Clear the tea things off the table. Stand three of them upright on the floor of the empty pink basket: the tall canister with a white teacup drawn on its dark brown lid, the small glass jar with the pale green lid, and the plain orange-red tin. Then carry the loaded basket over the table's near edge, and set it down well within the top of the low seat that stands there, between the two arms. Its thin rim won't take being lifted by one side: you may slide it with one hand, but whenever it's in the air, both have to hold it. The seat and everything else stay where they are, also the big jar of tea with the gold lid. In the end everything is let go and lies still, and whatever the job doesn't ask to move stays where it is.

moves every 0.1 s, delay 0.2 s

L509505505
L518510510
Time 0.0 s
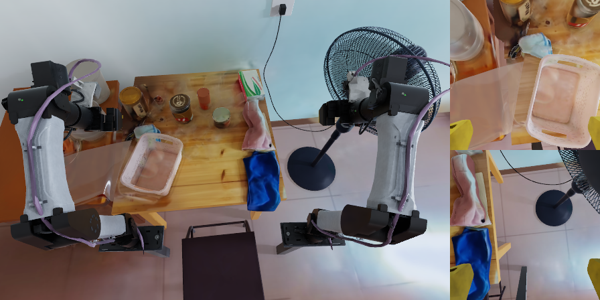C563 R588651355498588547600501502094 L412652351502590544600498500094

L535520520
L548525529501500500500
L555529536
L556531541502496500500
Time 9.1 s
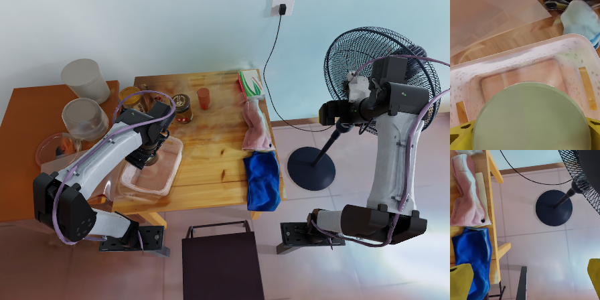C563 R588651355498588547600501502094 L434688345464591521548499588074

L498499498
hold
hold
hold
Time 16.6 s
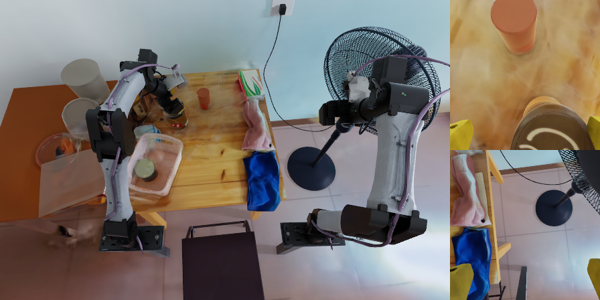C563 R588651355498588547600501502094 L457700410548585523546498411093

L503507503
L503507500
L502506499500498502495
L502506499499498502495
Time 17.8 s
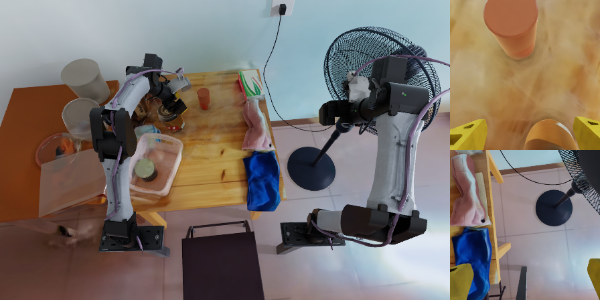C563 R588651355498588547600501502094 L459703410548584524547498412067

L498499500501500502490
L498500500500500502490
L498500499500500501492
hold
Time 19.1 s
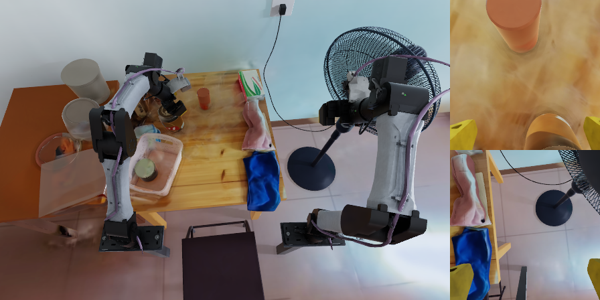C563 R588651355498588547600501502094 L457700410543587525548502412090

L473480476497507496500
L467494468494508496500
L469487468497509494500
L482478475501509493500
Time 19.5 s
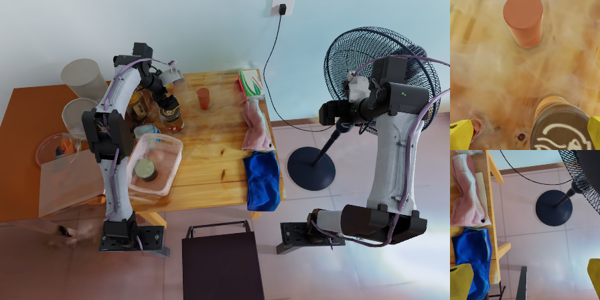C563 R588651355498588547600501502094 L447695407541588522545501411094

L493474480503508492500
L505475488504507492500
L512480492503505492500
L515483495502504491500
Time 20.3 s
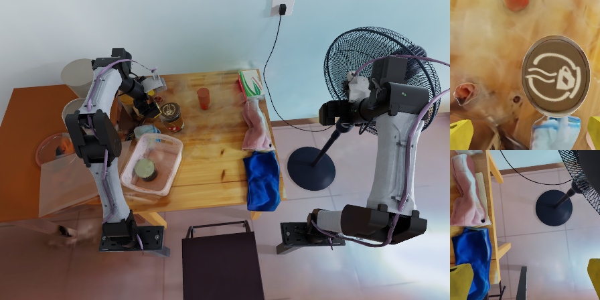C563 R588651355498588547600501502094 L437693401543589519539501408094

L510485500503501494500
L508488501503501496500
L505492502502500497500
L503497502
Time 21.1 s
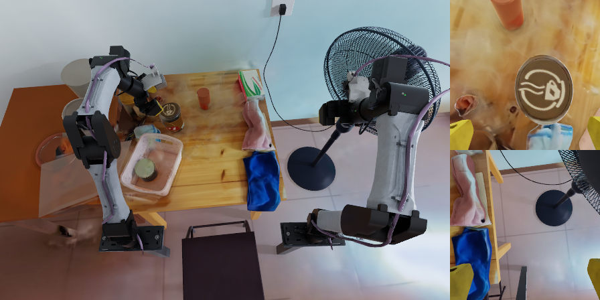C563 R588651355498588547600501502094 L440688400549585520537500407094

L500503501
L499503500
L498504500
L499504500
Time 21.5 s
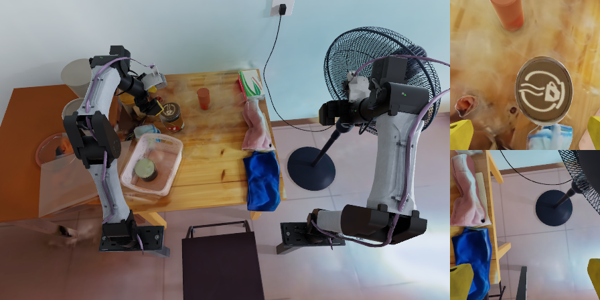C563 R588651355498588547600501502094 L440688401549585520538500407094

L499504500
L499503500
L509514496499498501500
L519525493499496501500
L524533495499496501500
L524529504503496501500
L513520514507496502500
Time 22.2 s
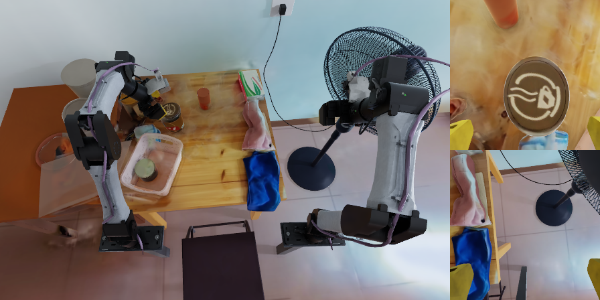C563 R588651355498588547600501502094 L445696396549586515539494408094

L504516515507496502500
L498506513506497502500
L497502509505498502500
L497502505503499502500
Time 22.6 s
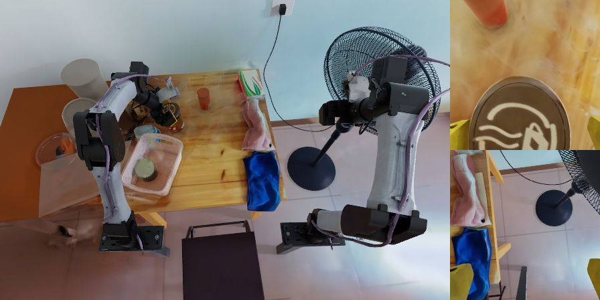C563 R588651355498588547600501502094 L450703398549585519541496409094

L497503502502499502500
L497503500501499502495
L497504500501499502495
L497501500501500502490
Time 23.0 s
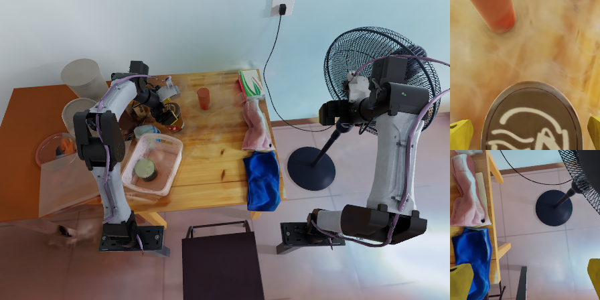C563 R588651355498588547600501502094 L450703400549585521541498409092

L498499501501500501490
L499497501501500501490
L499497501501500501490
L500497500501500500490
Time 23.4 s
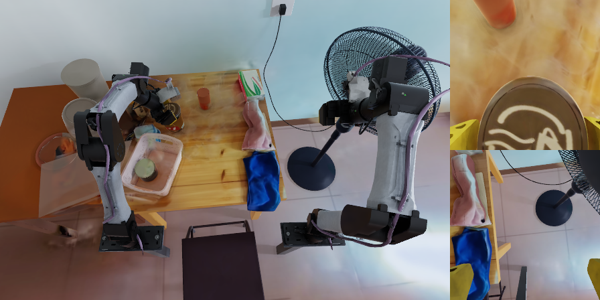C563 R588651355498588547600501502094 L449704399548585521542499409078

L500497500501500500490
L500497500501500500490
L500498500501500500495
L500497500501500500495
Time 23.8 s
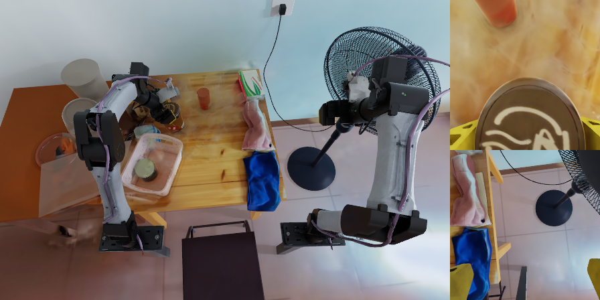C563 R588651355498588547600501502094 L449704399547585521542499409072

L501498501501500500495
L501498501501500499505
L501498501
L501498501
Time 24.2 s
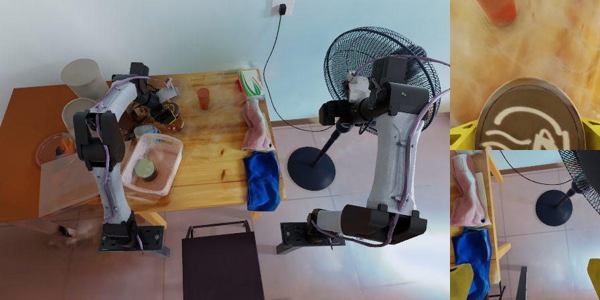C563 R588651355498588547600501502094 L449704399547586521542499409072

L501498501
L501498501
L501483496500503499500
L501469492500506499500
L501443484500510500500
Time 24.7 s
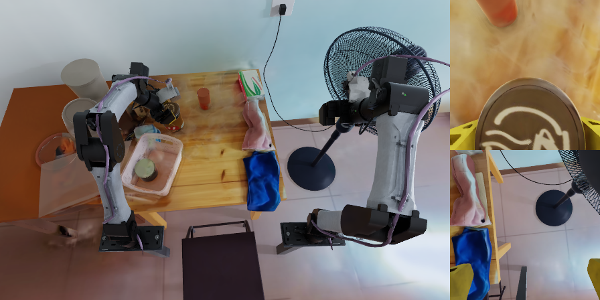C563 R588651355498588547600501502094 L449704399547586521542500409072

L500421480501514499500
L500409472502517499500
L501408464501519498500
L501431443499520498500
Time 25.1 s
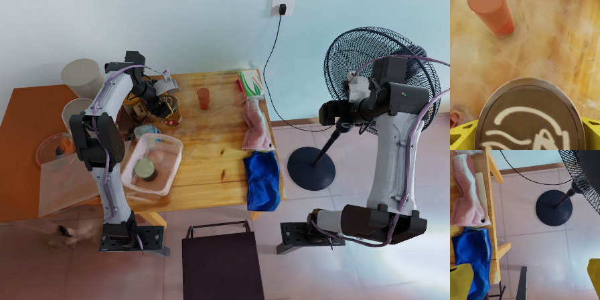C563 R588651355498588547600501502094 L449683399547585521533505406072

L499455428497520497500
L496500413488520499500
L496517410486519500500
L497528424489518499500
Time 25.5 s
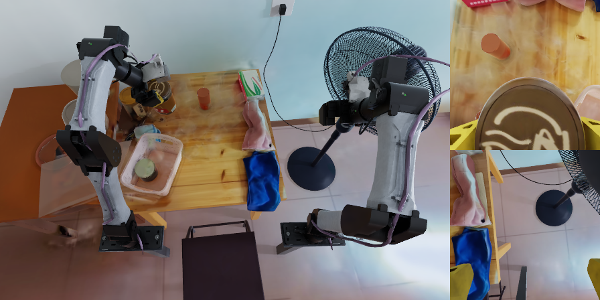C563 R588651355498588547600501502094 L448662382551585517516510402072

L499532440492517499500
L499530461496514498500
L499526476499511498500
L499515490501507497500
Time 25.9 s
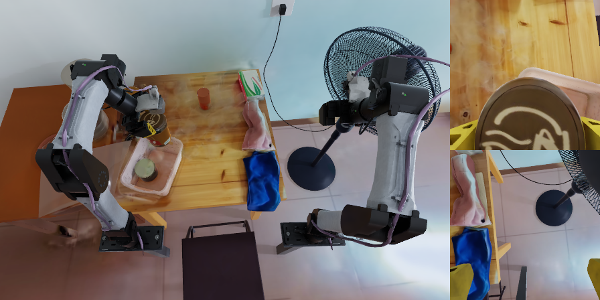C563 R588651355498588547600501502094 L447671358550586499500499400072

L499506497501504497500
L500501501500502497500
L500501499498501497500
L501501498497501497500
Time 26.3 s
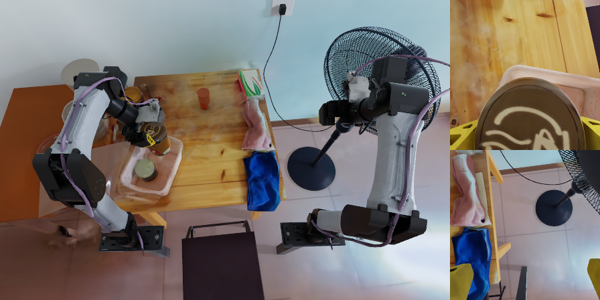C563 R588651355498588547600501502094 L446674356550586499495502400072

L501501497497501497500
L501501497496501497500
L502502497496501498500
L502502497496500498500
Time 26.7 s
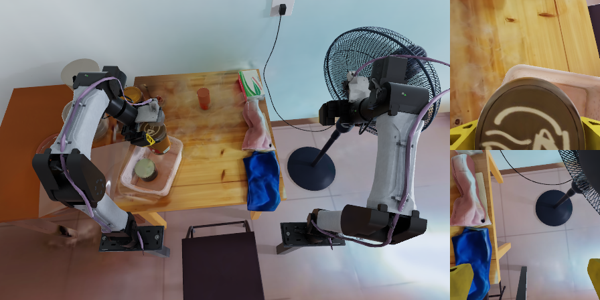C563 R588651355498588547600501502094 L446674357551586500494503400072

L501502499497500499500
L501502500
L500502501
hold
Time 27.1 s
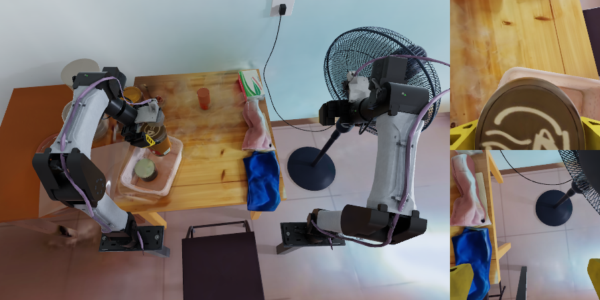C563 R588651355498588547600501502094 L446674355552585497494500400072

hold
hold
hold
hold
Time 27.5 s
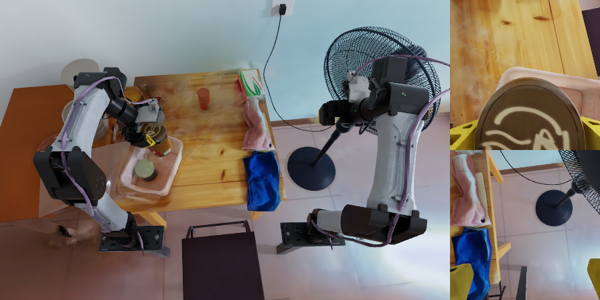C563 R588651355498588547600501502094 L446674356552585497494500400072

hold
L503500502
L507499503
L507509504
L506519504
L503535504
L501546503
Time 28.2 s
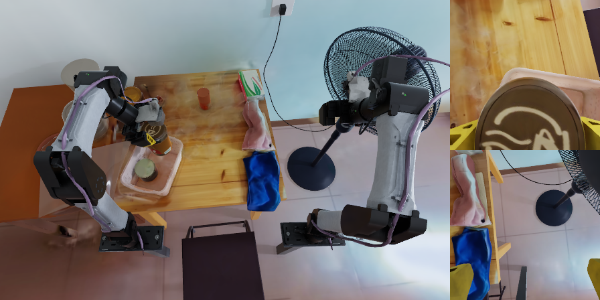C563 R588651355498588547600501502094 L447675357552585497494501400072

L500550505
L499550508503500500500
L498546510504500500500
L498544510504500500500
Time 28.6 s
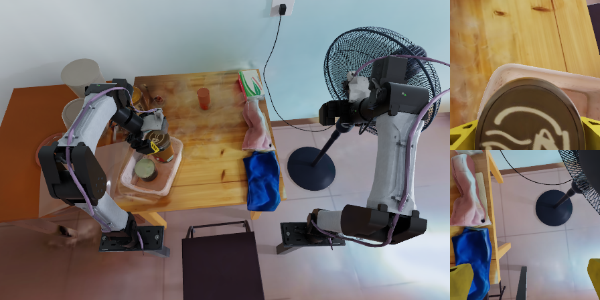C563 R588651355498588547600501502094 L447689355552585494494496400072

L499534509504500500500
L499526507504500500500
L499516506504500500500
L499511503503500500500
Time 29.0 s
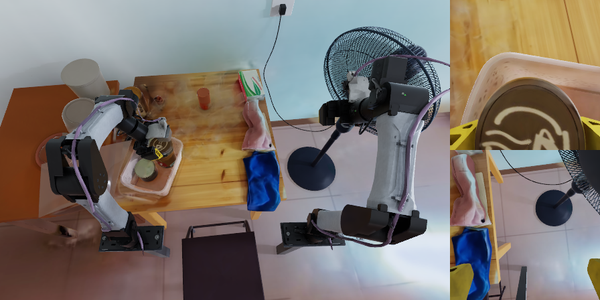C563 R588651355498588547600501502094 L447700357552585495494497400072

L499508501
L499508499
L499508498
L499508498
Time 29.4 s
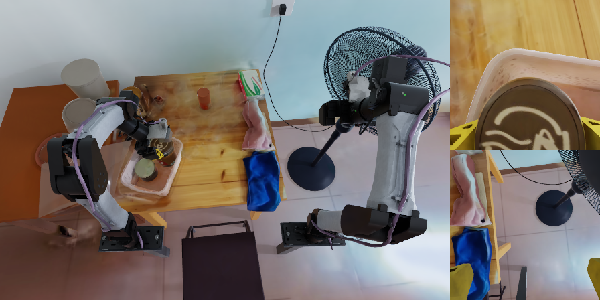C563 R588651355498588547600501502094 L447701358552585497494500400072

L500506499500500500514
L500503500500500500509
L500502500
L499503499
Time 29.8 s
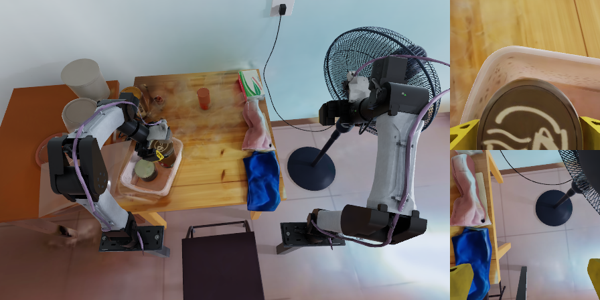C563 R588651355498588547600501502094 L447702358553585497494500400083

L498503498
L498503498
L499502499
L499502499
